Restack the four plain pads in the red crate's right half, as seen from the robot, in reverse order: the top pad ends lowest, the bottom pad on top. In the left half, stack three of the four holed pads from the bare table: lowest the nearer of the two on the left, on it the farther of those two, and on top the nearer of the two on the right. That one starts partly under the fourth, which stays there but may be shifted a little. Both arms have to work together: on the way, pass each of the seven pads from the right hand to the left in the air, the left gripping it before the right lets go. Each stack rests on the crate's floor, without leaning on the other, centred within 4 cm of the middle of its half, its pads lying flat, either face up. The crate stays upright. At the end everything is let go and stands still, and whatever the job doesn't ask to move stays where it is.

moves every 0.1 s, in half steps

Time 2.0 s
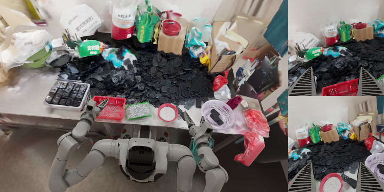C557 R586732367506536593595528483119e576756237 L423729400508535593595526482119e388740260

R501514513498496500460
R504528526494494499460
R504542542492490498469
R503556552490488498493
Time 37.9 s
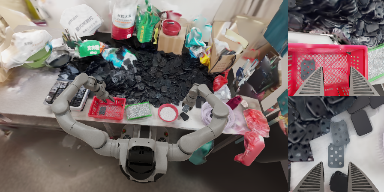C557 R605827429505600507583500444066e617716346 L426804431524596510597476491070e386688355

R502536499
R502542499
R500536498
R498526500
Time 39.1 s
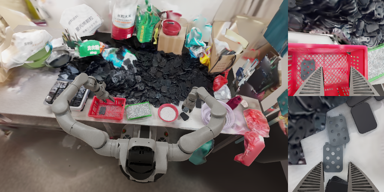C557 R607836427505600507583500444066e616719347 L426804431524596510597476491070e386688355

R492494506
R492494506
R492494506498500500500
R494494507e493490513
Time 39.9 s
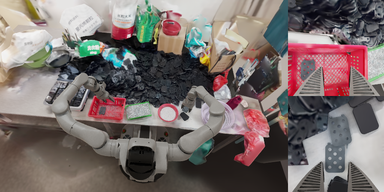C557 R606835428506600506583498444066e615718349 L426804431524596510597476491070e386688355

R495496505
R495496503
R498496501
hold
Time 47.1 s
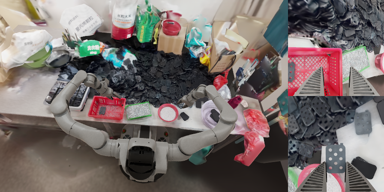C557 R584811428470594518581535454050e623712336 L446789431544589511590457490070e385687354

R389414499519484556500e509526471 L611496487495504453500
R388438488517484556500e505538481 L600512478491504452500
R386470471513482555500 L594512472489504452500
R389486466513484553500 L595502468489506452500
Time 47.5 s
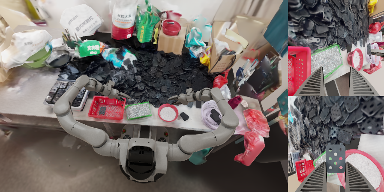C557 R559796429433570526564572471050e624718333 L469787427573568505568428489070e386694357

R391494464514486551500 L597494467489506452500
R395500449512486550500 L599490467489508452500
R396496445514486551500 L601490470489508454500
R405486437516490551500e495564472 L599498469487510453500
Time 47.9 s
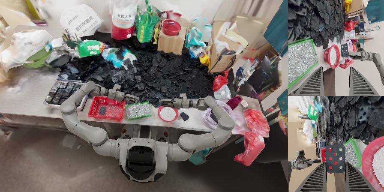C557 R537790422410536525534593488050e623727330 L490782421593538497537408491070e390704363

R410476430516492551500e494564466 L594504470487510453500e548586547
R433492423510494544500 L592514470487510455500e560598548
R446486435510494534500 L587526464484512457500
R461486457509496523500 L586522470487510468500
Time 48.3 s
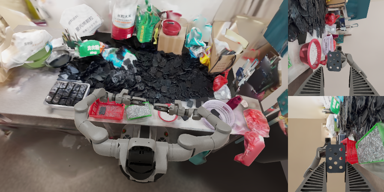C557 R525785411403508523508600497050e622736325 L506782417599509489508400497070e401719372

R472490470506498516500 L586514478493506478500
R485498484502498507500 L568508484497502489500
R494504492 L554504489e511528499
R499504496 L537500493e503520495
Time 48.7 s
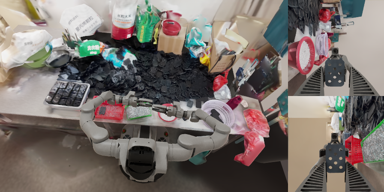C557 R521784407403501523501600500050e622738324 L521783414599499486499400499070e408727375

R501504496 L523506489
R499502496 L512504493
R499502496 L505498497
R500502498
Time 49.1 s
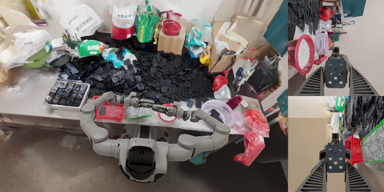C557 R521784407403501523501600500050e622738324 L523784413599499486499400500070e409728375

hold
hold
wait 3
L500500500500500500495
L500500500500500500495
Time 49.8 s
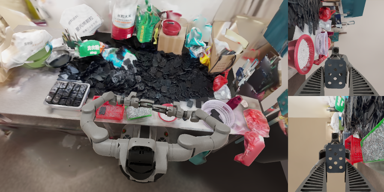C557 R521784407403501522501600500050e622738324 L523783413599499486499400500067e409729375

L500500500500500500494
L500500500500500500494
L500500500500500500494
L500500500500500500494
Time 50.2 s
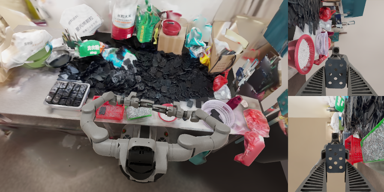C557 R521784407403501522501600500050e622738324 L523784413599499486499400500058e409729375

L500500502500500500494
L500498500500500500494
L500498500500500500494
L500498500500500500494
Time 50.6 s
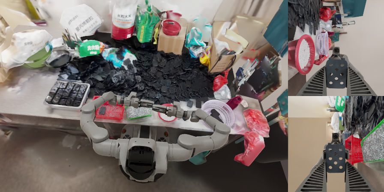C557 R521783407403501522501600500050e622738324 L523784413599499486499400500054e409729375

L500498500500500500495
R500502500500500500518 L500498500500500500507
R500502500500500500518
R498500500500500500512
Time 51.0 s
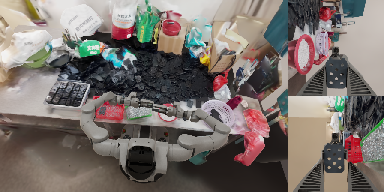C557 R521784407403501522501600500066e622738324 L523783413599499486499400500054e409728375

hold
hold
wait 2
R513506505501498496500 L481504503499500506500
R526514513502494492500 L461506509499500512500
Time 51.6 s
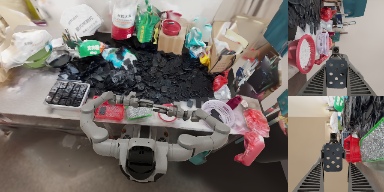C557 R523786407402503521503600500067e621738326 L521784414599502486502400500054e407726374

R540526529503486480500 L436514517498500532500
R547532543503480472500 L418522521495500550500
R555524551505476462500 L411516527498498557500
R560520550505474454500 L411518527502498558500
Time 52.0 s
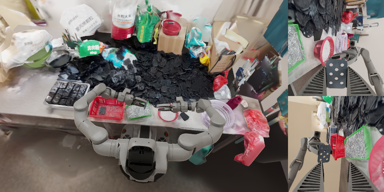C557 R532794412403522508523597503067e616737338 L508789417594531486531405504054e401715373

R565506543508476451500 L398522530506496559500
R568498534508476451500 L386524533509496562500
R579492522510478451500 L371520535511496561500
R585490515513478450500 L363514537512498557500
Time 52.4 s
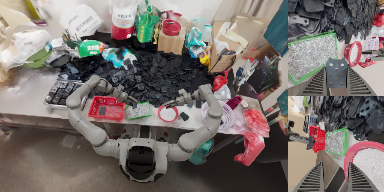C557 R551799417420560493558580516067e612724351 L480797421568573490573432502054e397697369

R596498504517476451500 L357512534513498553500
R601504501519474451500 L359510526512500550500e485462478
R606520498520474453500 L360508522511500546500e481474477
R606530496522474454500 L358514514510500544500
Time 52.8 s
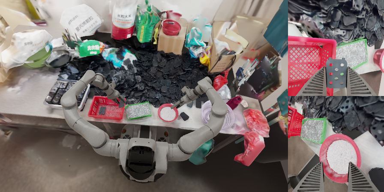C557 R572804415449585489577551538067e614715351 L450801426538593496593462498054e393689365

R606544490522472454500 L355516509512500542500
R602550487522472454500 L352514512515500539500
R589548483519476457500 L357514509514502533500
R578546478514480460500 L361516504513502528500
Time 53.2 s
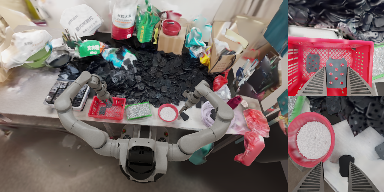C557 R591814413477597495580522556067e619713344 L424804427514599504599486494054e389687359

R564542477511486466500 L385512498511502521500
R549536477509488471500 L406508497507504514500
R532530479505492481500 L437504496504504509500
R520524486503496488500e503494495 L456508493502500507500
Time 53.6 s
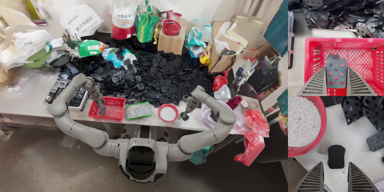C557 R602823408499600500576501565067e622714338 L404805427502599510600498491054e383689352

R510512492e500490500 L478506497
R499490512 L492504498
R498492510 L496502501
R499496506 L496502501
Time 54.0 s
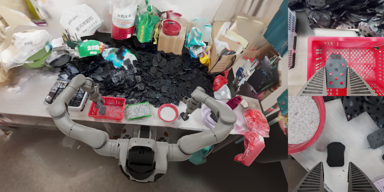C557 R603823408501600500576499565067e622713338 L402805427502599510600499491054e383689351

R497496505 L496502501
R499496506 L496502501
R499498504 L496502501
R499498504 L496502501
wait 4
R500510500500502500500 L500520500496500501500
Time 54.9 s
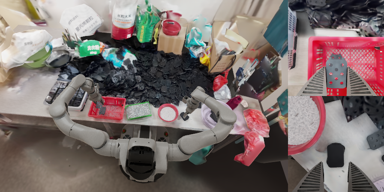C557 R602823408500600501576499565067e622713338 L402806427501599510600500491054e383689352

R500522498 L500540500492500500500
R501538494498504500500 L502574499485502500500
R501546494 L501598496483502502500
R502540492 L504602491487502503500
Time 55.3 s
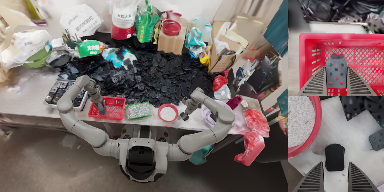C557 R603828409501600501577499563067e621716339 L401818428501600503600499491054e389693361

R500528492 L506592493494500500500
R499518496e498490508 L505566495
R501514496e498486508 L503544495
R503498511 L502520499
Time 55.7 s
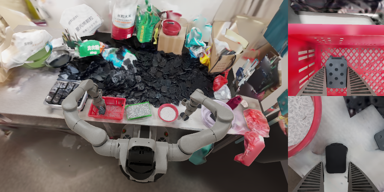C557 R602833407500600500577500563067e621715340 L402832427501600500600499492054e392699365

R501498504 L500506498e508496508
L500502500e507494506
R503502497 L506492510
R503502497 L507496506
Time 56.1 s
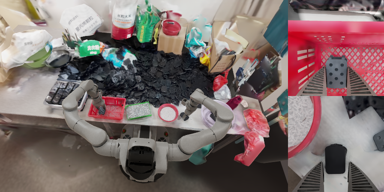C557 R602833408500600501577499563067e621715340 L401834426500600500600500492054e393699366

L505498503
hold
hold
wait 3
R500500500500502500495 L500498500500500500519
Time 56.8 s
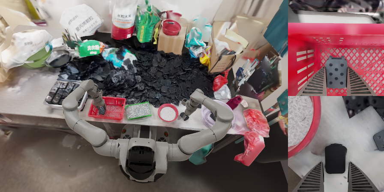C557 R603833408500600501577499563067e621715340 L402833427500600500600500491054e393699366

R500500500500502500495 L500500500500500500519
R500500500500500500494 L500500500500500500511
R500500500500500500494
R500500500500500500494
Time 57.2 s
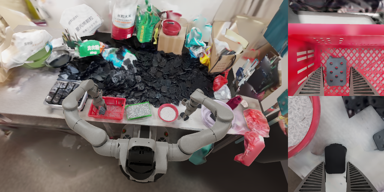C557 R603833408500600501578499563058e621715340 L402833427501600500600500491071e393698366

R500500500500500500494
R500500498500500500494
R500500498500500500494
R500500500500500500494
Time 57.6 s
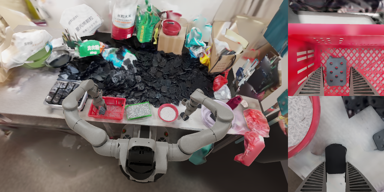C557 R603833408500600501578499563051e621715340 L402833427501600500600500491071e393698366

R500500500500500500495
R500500500500500500495
R498482500500500500507 L500480500
R498462500 L500460500502500500500
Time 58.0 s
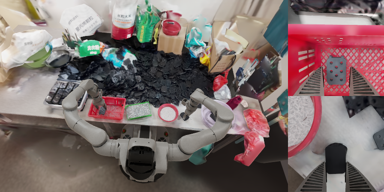C557 R602831407501600500578500563051e621714339 L402831427500600500600500492071e392697365

R473430499498510518500 L502416500508502500500
R449410497495520536500 L501382502511502499500
R428408500493526546500 L540386512511498488500
R412418498491530553500 L582406519511496480500
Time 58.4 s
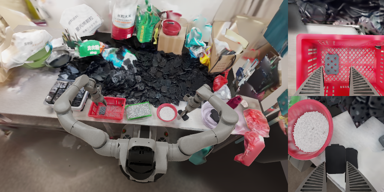C557 R589815405474596496582525551051e623711337 L408811427506600506600495492071e387690357

R398424497488530557500 L613436518510498469500
R395428498488528557500 L632458517505500462500
R392436495486526556500 L643470505502502453500
R394444496486524556500 L643474497497504446500
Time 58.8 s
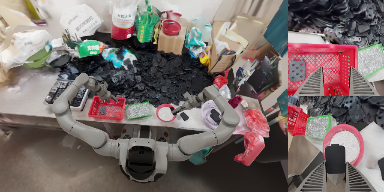C557 R566800403436577495572562531051e623713335 L437801430537593509593464491071e385690355

R397456499486524556500 L630478483494504441500
R401464502484524556500 L627482472492506440500e496550507
R406472505484524556500 L627486464490506440500
R405476507483524558500 L626498451487506439500
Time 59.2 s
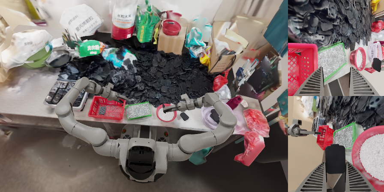C557 R544790404410543502543589512051e623720333 L466794426574567504567426490071e386699358

R407482507484522556500 L630492461489506439500
R407486507483518551500 L634486466489506439500
R422490507485514544500 L632482469486510441500
R434494506487510536500e481560503 L627480470486514441500
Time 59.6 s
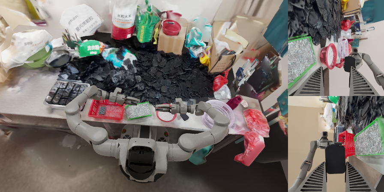C557 R528784406401513510513599500051e621728334 L490789420594533496532406494071e391710364

R455500505492508525500e486550499 L625480470487514447500e579602553
R470510495490506516500 L624484467487514453500e588600545
R487504501496504507500 L604504464488510472500
R495500503 L591508476496506491500
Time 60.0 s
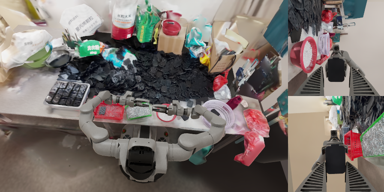C557 R521784407401501514500600494051e619735334 L514784415599501487501400500071e406727374

L561498489
R497498503 L540500489
R497498503 L520500495
L509498496
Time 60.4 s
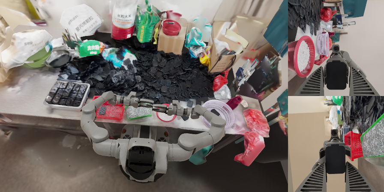C557 R521784407401501514500600495051e619735334 L523784414599500486500400500071e409729375

L502498499
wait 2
L502498499500500500495
L502498499500500500495
L500498500500500500494
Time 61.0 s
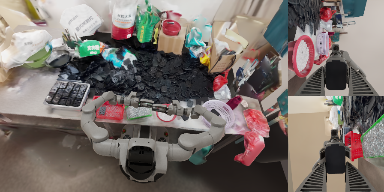C557 R521784407401501514500600495051e619735334 L523784414599500486500400500066e409729375

L498500501500500500494
L498500501500500500494
L500502500500500500494
L500502500500500500494
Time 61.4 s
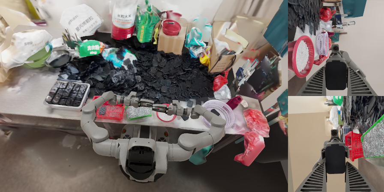C557 R521783407401500514500600495051e619735334 L523784414599499486499400500056e409729375

L500502500500500500494
L500500500500500500494
L500500500500500500494
L500500500500500500495
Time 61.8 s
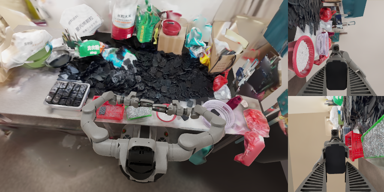C557 R521783407401500514500600495051e619735334 L523784414599500486500400500053e409729375

R500502498500500498517 L500500500500500500495
R500502498500500498517 L500500500500500500507
R502500500500500500511
R501498502
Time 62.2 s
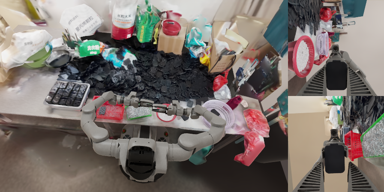C557 R521784407401501514500600495066e619735334 L523784414599500486500400500053e409729375

hold
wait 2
R517506506501498496500 L483502502500500506500
R532514510501496490500 L467504506499500512500
R551528527503488474500 L447504513499500529500
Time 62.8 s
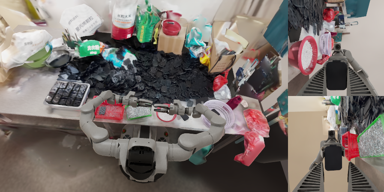C557 R526787408401508511507600495067e618734337 L519786415599507486507400500053e406726374

R566540540504482458500 L436510515499502543500
R573530545506482450500 L429508519502502550500
R575520540507480446500e477456558 L429510519504500550500
R583512529510478443500e484448546 L422512522507500553500
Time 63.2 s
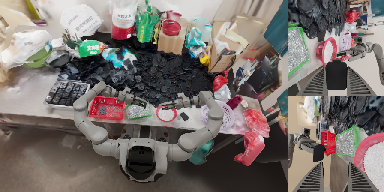C557 R540795414408539499539592502067e614728347 L507790417592537486538407501053e401714373

R586508518512480445500 L416514522509500556500
R595504510516480446500 L405508525510500556500
R601506499516478446500 L394506527510500556500
R609516495520478447500 L387504531510502556500
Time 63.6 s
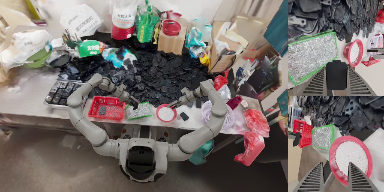C557 R563801415436576492574564521067e615716350 L483797421564576488576435497053e399696371

R611528493521476450500 L385502529512502557500
R610544489521476450500 L384504524514502557500
R604554489521474450500 L381506523517502556500
R595558483517474451500 L386510519519500548500
